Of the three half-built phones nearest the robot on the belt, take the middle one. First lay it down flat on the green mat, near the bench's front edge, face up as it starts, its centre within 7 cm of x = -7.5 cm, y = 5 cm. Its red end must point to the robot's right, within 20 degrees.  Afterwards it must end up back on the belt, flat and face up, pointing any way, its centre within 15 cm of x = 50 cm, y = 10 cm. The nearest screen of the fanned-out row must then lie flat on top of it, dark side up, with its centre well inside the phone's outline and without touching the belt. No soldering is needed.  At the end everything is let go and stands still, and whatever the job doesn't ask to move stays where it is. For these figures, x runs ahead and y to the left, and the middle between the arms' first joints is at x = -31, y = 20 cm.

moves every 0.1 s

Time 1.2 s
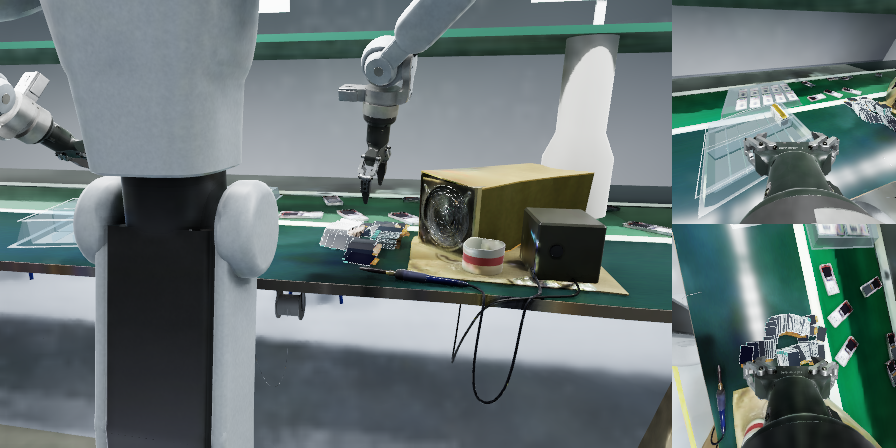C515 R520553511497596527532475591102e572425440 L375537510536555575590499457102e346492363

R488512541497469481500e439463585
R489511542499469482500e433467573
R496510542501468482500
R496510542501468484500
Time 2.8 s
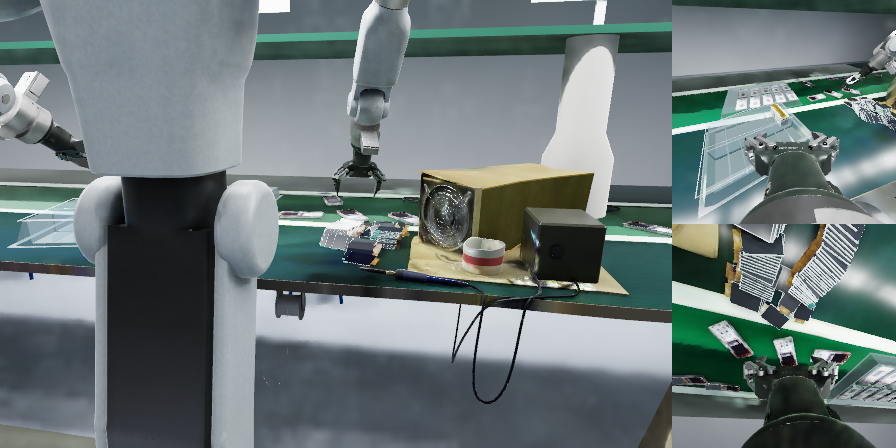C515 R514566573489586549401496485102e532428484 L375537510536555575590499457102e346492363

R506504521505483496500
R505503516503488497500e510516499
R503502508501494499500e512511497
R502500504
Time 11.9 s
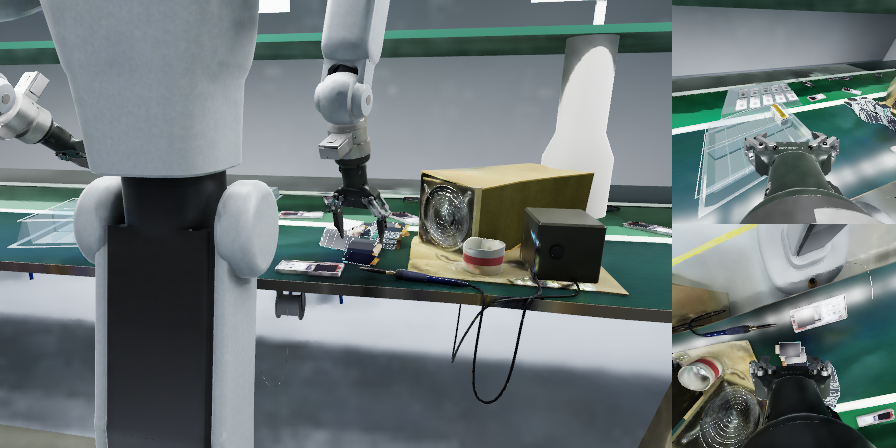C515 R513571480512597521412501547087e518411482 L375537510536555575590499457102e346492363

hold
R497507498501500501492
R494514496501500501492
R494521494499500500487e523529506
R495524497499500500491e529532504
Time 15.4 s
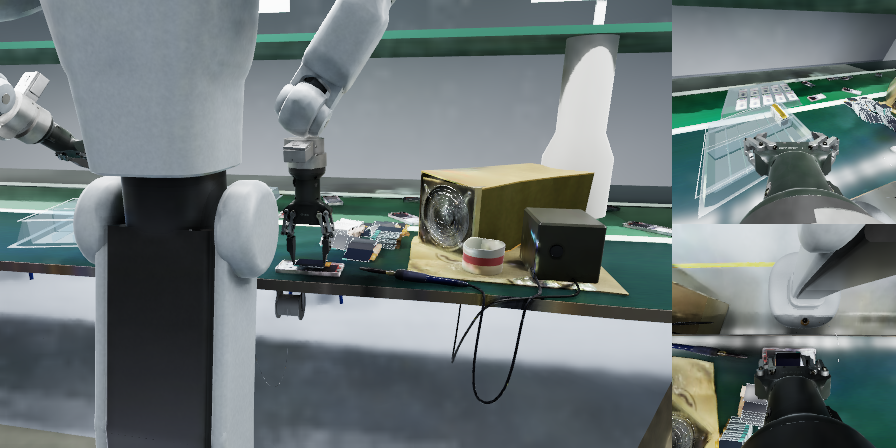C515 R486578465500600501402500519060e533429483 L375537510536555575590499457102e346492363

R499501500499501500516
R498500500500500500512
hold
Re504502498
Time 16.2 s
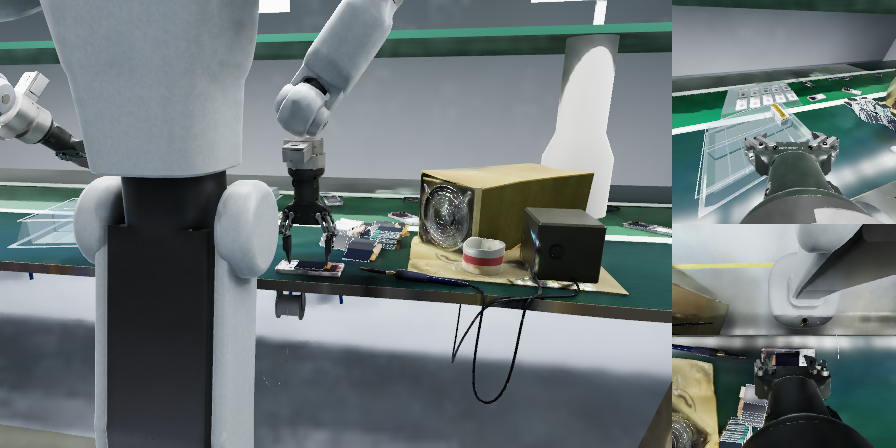C515 R486578465500600501402500519073e538431481 L375537510536555575590499457102e346492363

R501487501497510501509
R502482501494521502509e536497477
R502486505493528504508e545505470
R502494505492532505500
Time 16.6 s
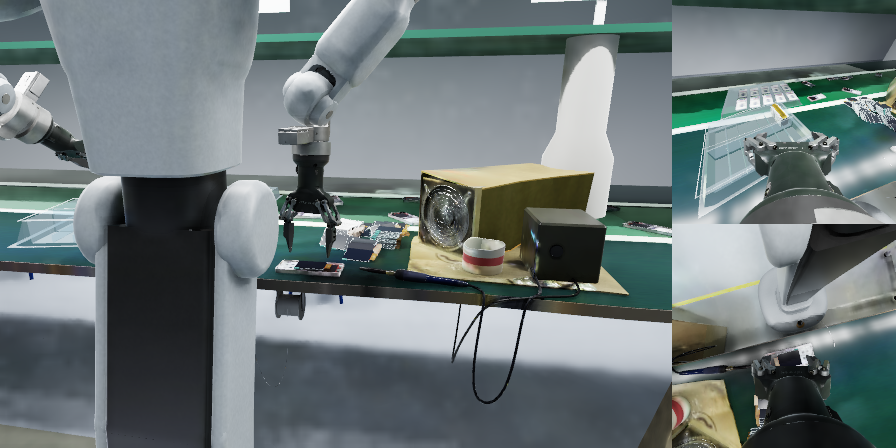C515 R486573464495599491412500548082e549431473 L375537510536555575590499457102e346492363

R504498506492533506500
R505500505492533507500
R505500505493533508500
R505501505494533509500
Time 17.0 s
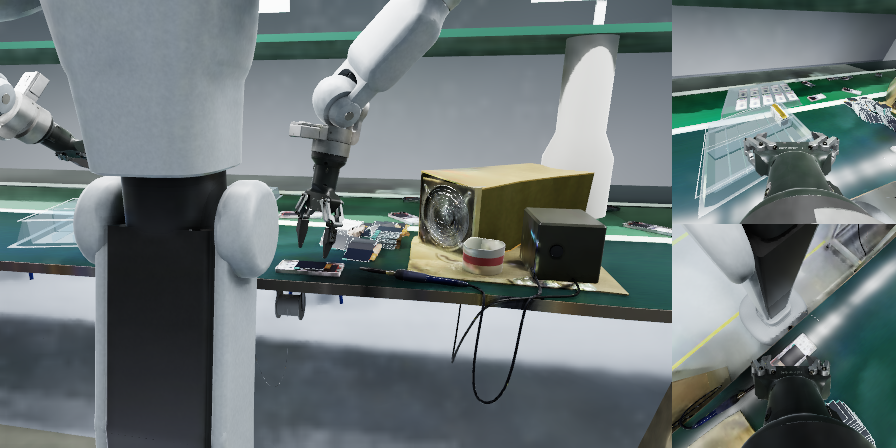C515 R487572465478597486444500583082e565436459 L375537510536555575590499457102e346492363

R505501504495533510500
R506501504496533510500
R506500503497533510500
R507501502498533510500
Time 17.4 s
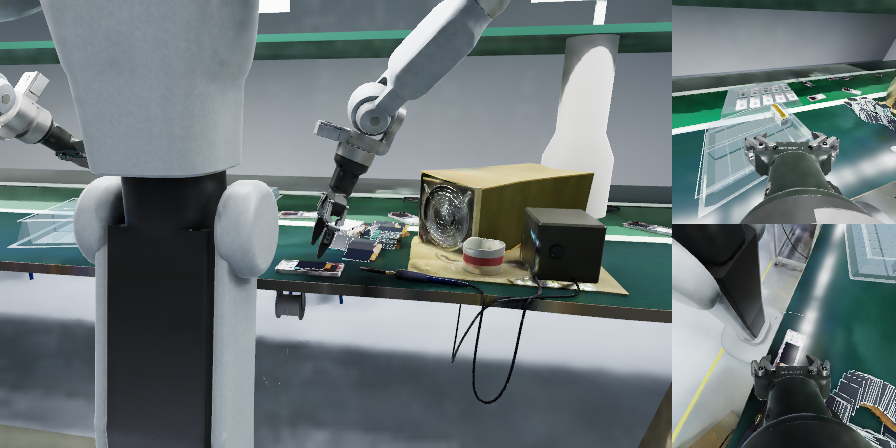C515 R489572468460591496488499599082e577442439 L375537510536555575590499457102e346492363

R505501499498527509505e520519444
R504501497499522508505e513516453
R502500500500515506500
R501500497500510504500
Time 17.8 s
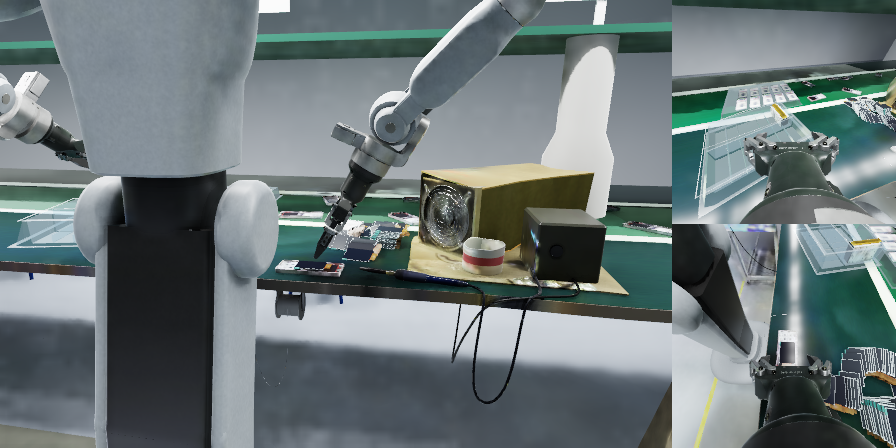C515 R490572468451587509516499599087e582447423 L375537510536555575590499457102e346492363

R500500498500505502500
R500500496
R500500498
R500500498
R500500498
R500500498
R500500498
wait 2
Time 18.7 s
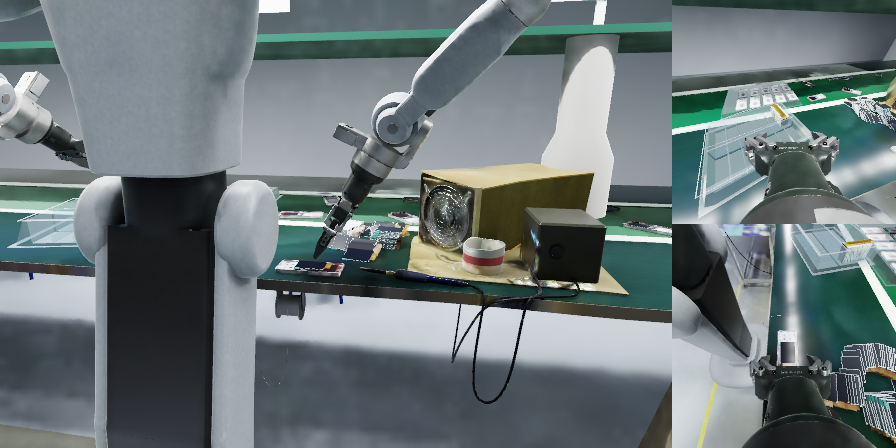C515 R491572468451586510519500598087e582448421 L375537510536555575590499457102e346492363

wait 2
R496508500500500499491
R491517500500500499491
R490520501499499500487
R492519502499500500491
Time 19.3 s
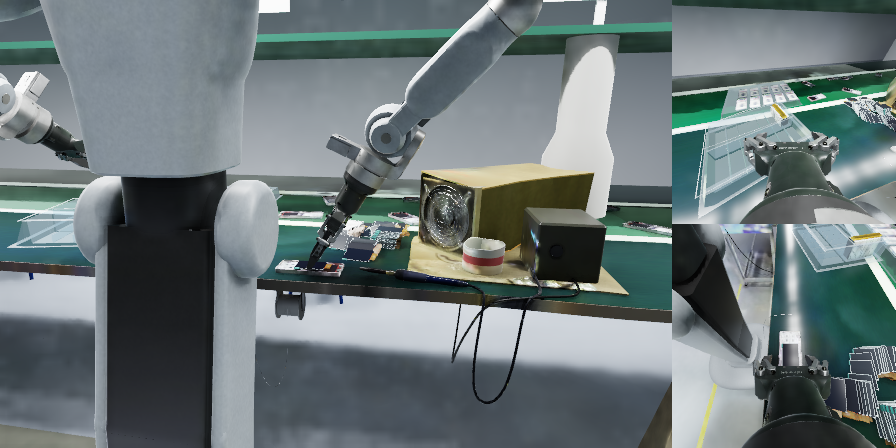C515 R487578467451586509519501598076e581450428 L375537510536555575590499457102e346492363

R497513504500500499494
R499507502e495495519
R500502503501500500473e495491516
R502501502501500500474
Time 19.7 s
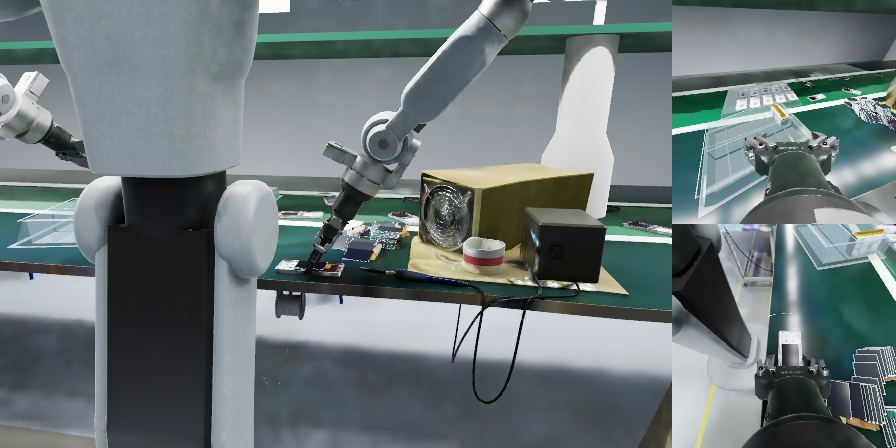C515 R486580467450586509518500598061e579450434 L375537510536555575590499457102e346492363

R502500502500500500481
R502499502500500499490
R502499502500501499490
R501499502500501500490e498496504
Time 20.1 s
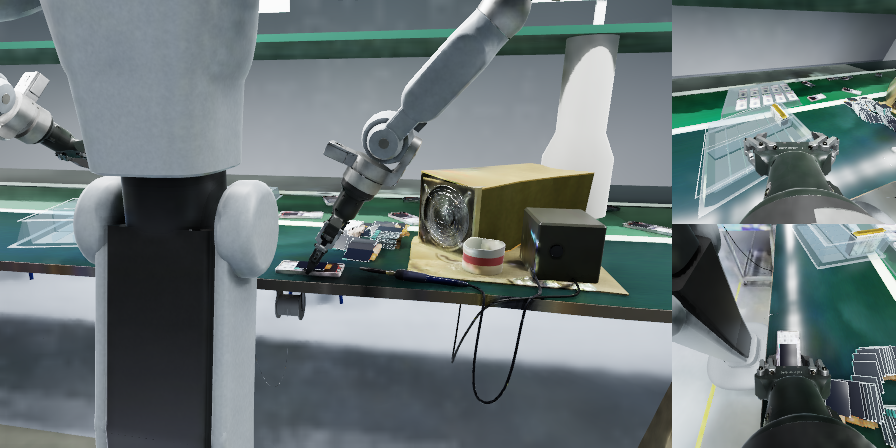C515 R486580467451587509519501598057e579449434 L375537510536555575590499457102e346492363

Re498496505
hold
hold
hold
R499492503
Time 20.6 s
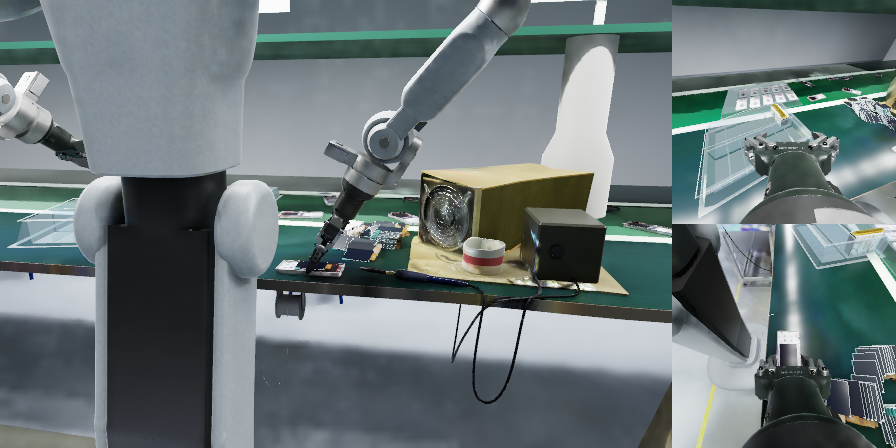C515 R487580468451587509519500598057e579448435 L375537510536555575590499457102e346492363

R498485504
R495474507500502500490
R494466512500504500490
R492468531501510501490
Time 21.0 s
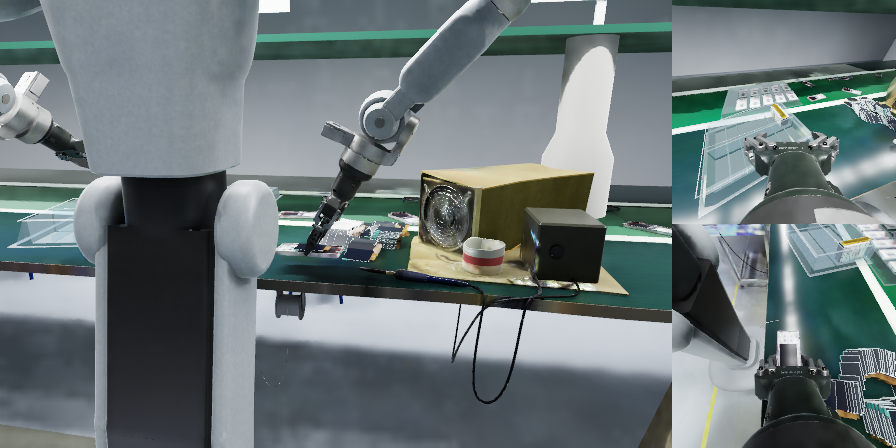C515 R486570472452587511525501597057e580444432 L375537510536555575590499457102e346492363

R493474548501514501490
R496485559501516500490
R498492565502518499490
R499497564501518499490
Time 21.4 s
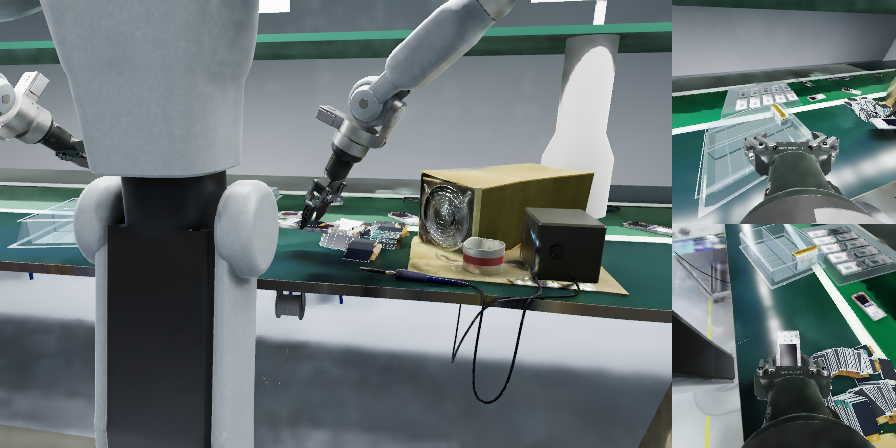C515 R484564495456587524548500588057e577444439 L375537510536555575590499457102e346492363

R498498563500518500490
R500498565501519500490
R502499564501519500490
R504500563500519500490e479498536
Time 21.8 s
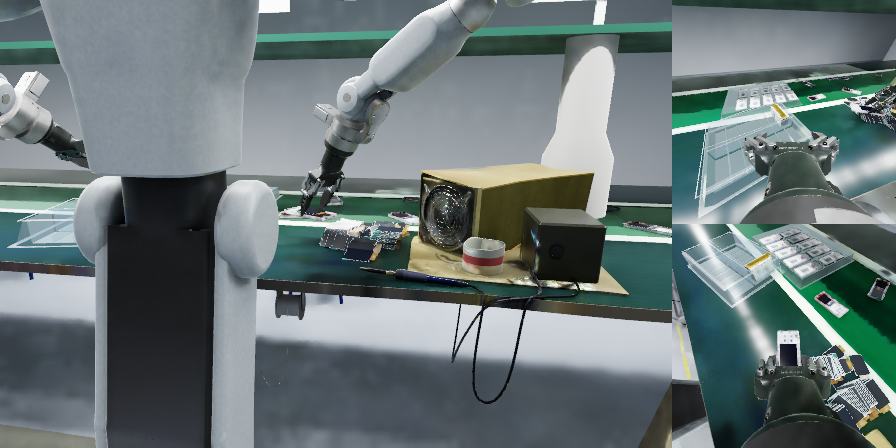C515 R484563521464587534571501571057e572448450 L375537510536555575590499457102e346492363

R507501564500520500490e476495538
R512501566501520498490
R516502565501521499490
R518504562501522500490
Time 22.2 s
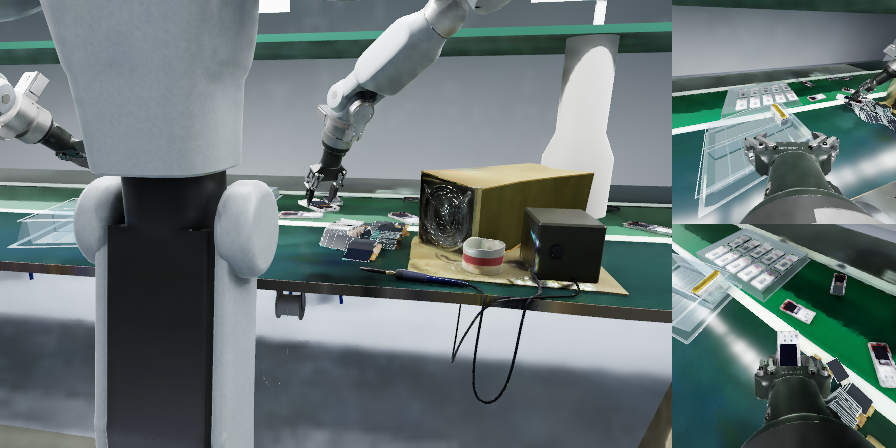C515 R489564546476587544589501546057e563448463 L375537510536555575590499457102e346492363

R522507561501523499490e474503529
R526508559501523499490e472501530
R531508558501522499490
R535510557500523499490
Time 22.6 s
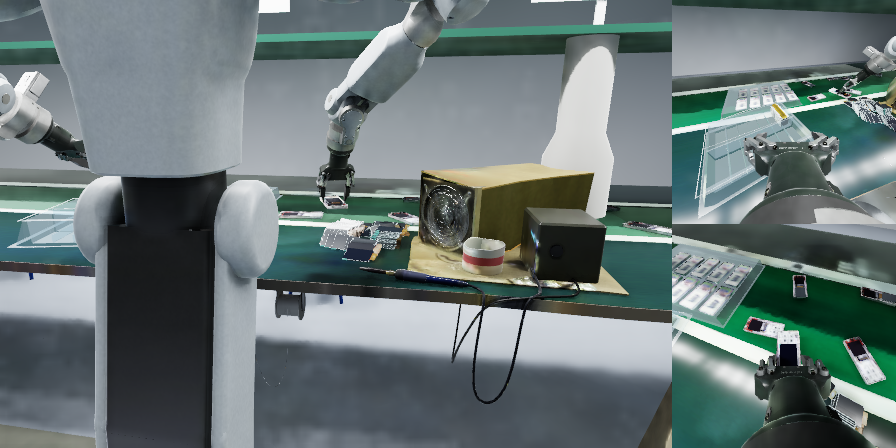C515 R500567569492587549599501515057e553451473 L375537510536555575590499457102e346492363

R533510557500523499490
R526513551501518499490e465512525
R523517544501514500490e464512523
R518522532500507499490
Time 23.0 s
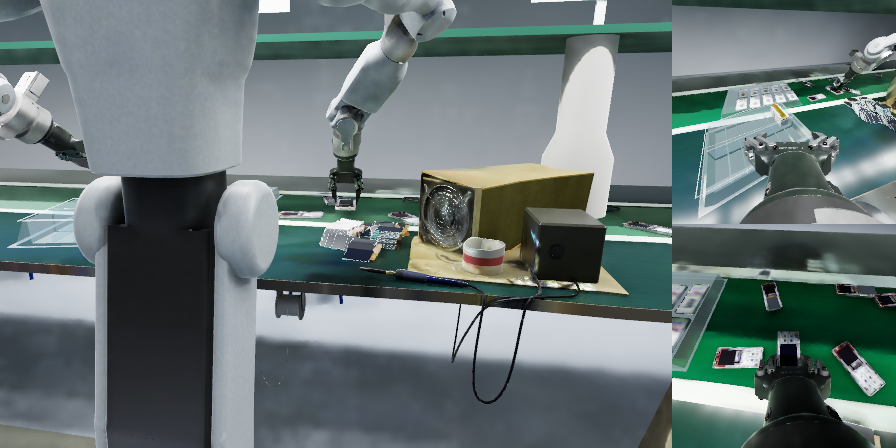C515 R508573587503587550600501492057e541458482 L375537510536555575590499457102e346492363

R513524523500503499490
R507522513
R505518508
R503511504e487501506
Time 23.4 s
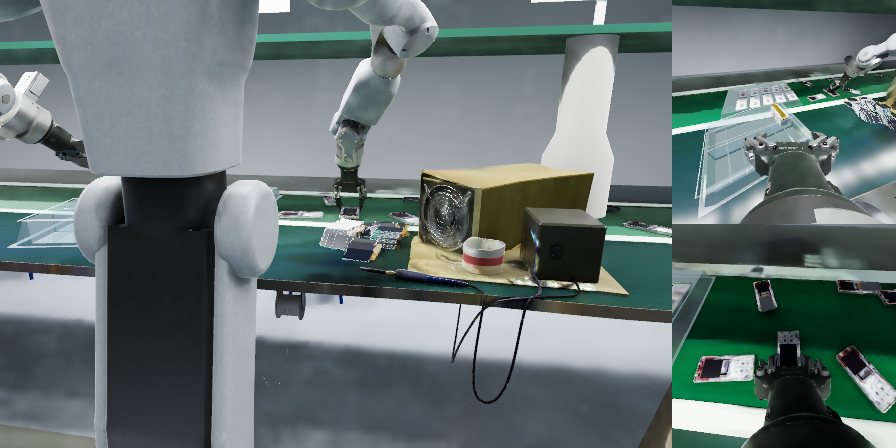C515 R511581592504587549600501490057e534464485 L375537510536555575590499457102e346492363

R502507502e489496506
R502501502501500498522
R501501500500500499521
R500501499500500500517
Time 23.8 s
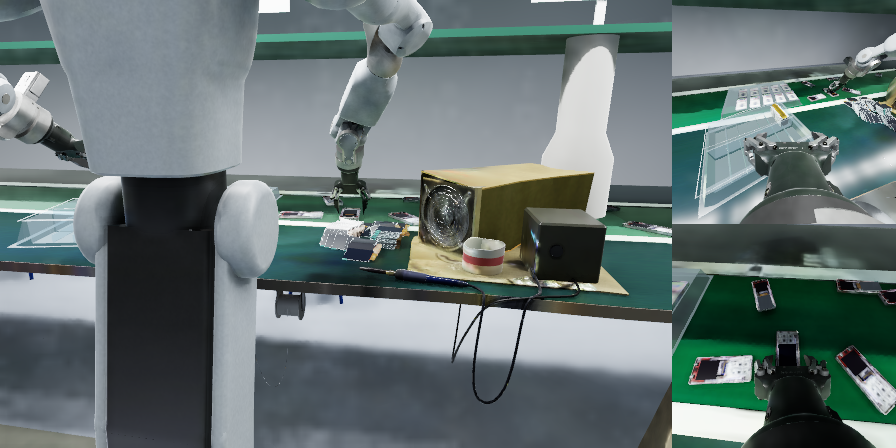C515 R511582593505587550599500490074e532463486 L375537510536555575590499457102e346492363

R499501499500500500505
hold
hold
hold
R500498500500500500506
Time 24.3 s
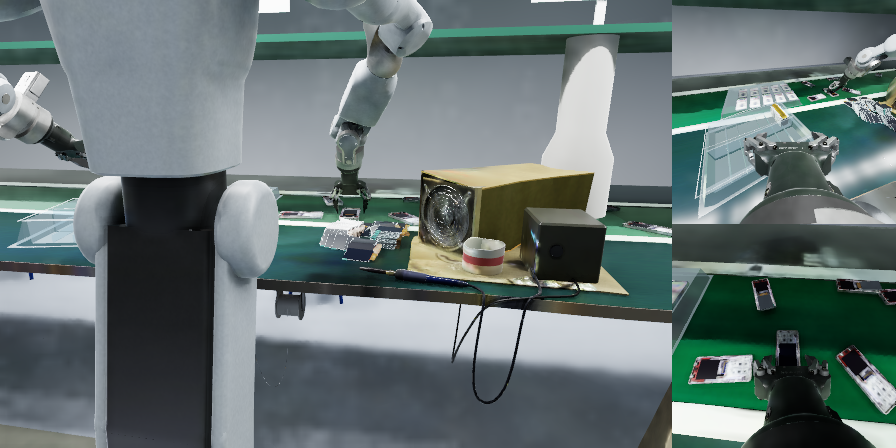C515 R511582593505587550599500490077e532462486 L375537510536555575590499457102e346492363

R500495500500500500506
R500484493500500500512
R500475486501500500509
R498470477503500500514
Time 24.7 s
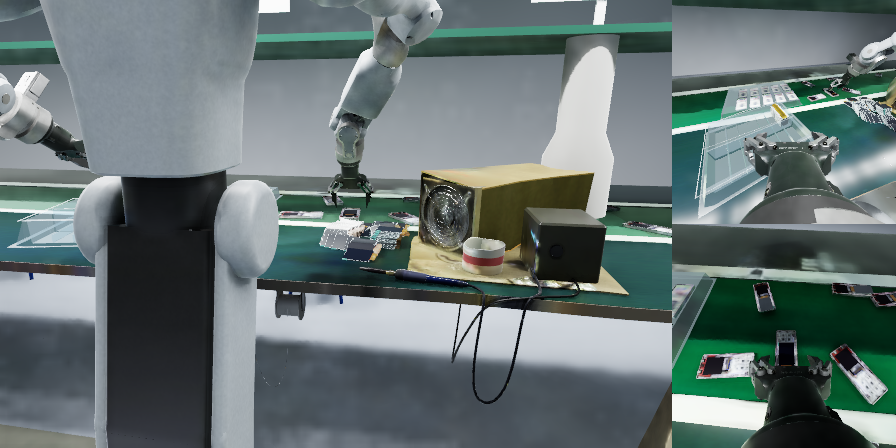C515 R512575589506586551599499489090e537456484 L375537510536555575590499457102e346492363

R494470470505499500510e527464486
R492477471504499500510e521469488
R495483476502499500506
R497492487
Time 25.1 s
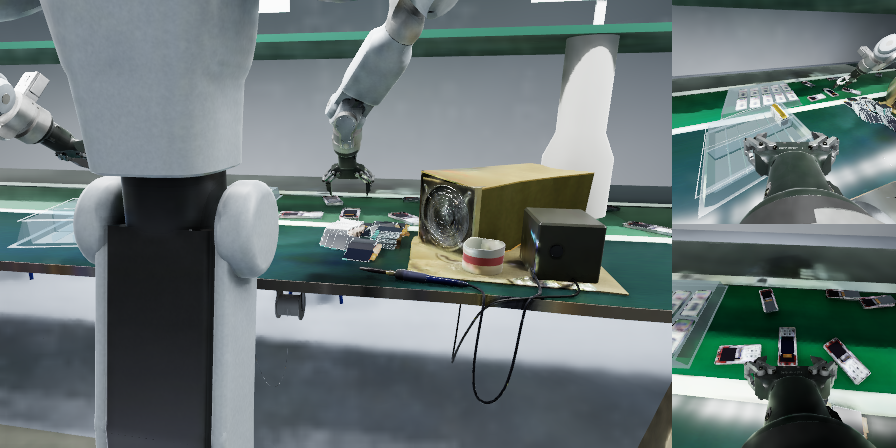C515 R510567580505583555600500490100e545447480 L375537510536555575590499457102e346492363

R500497496
hold
R502499501
hold
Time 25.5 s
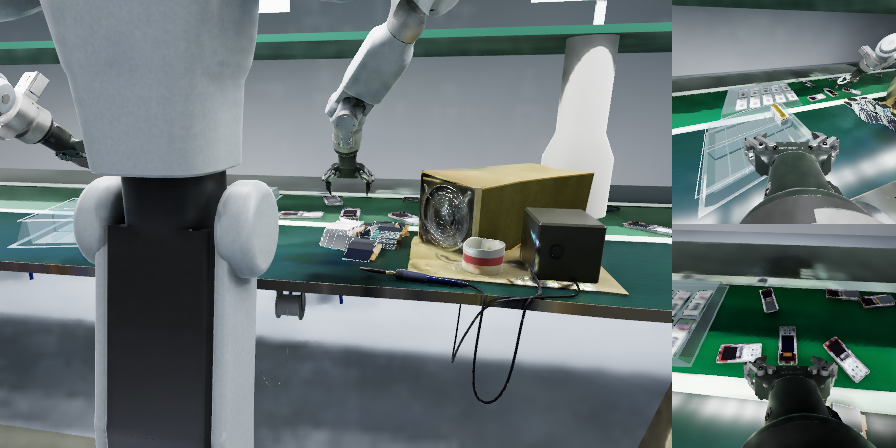C515 R510566579505583555600501490101e545446479 L375537510536555575590499457102e346492363

hold
hold
hold
hold
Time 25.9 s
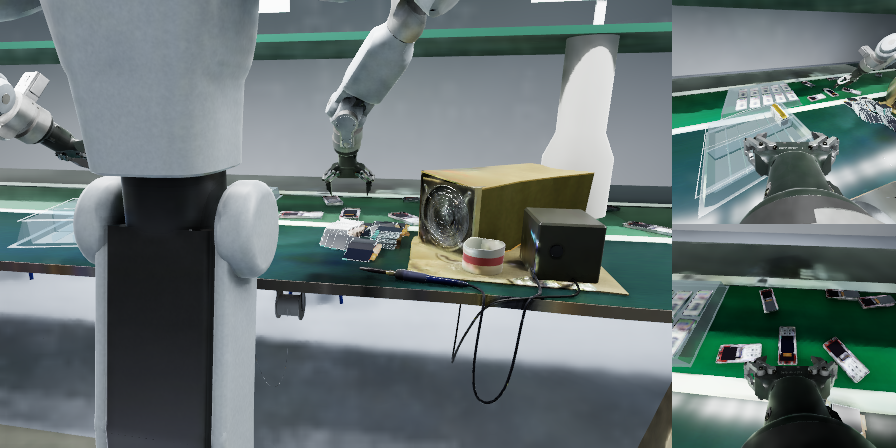C515 R510566579505583555600500490101e545446479 L375537510536555575590499457102e346492363

hold
hold
hold
hold
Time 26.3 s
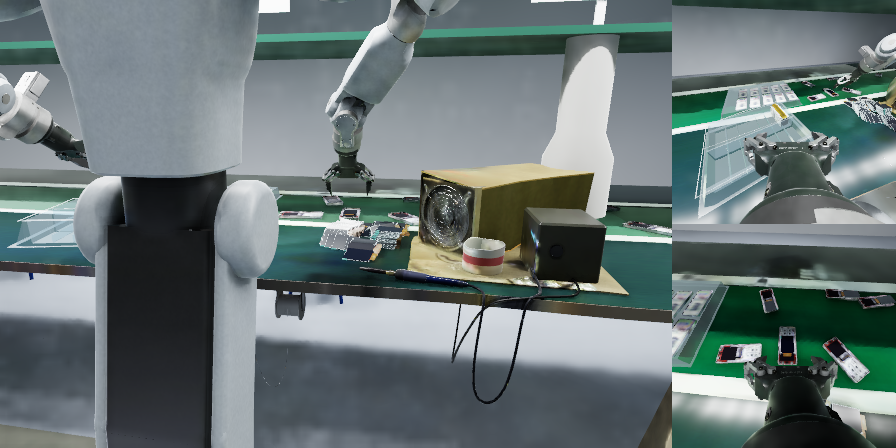C515 R510566579505583555600500490101e545446479 L375537510536555575590499457102e346492363

done
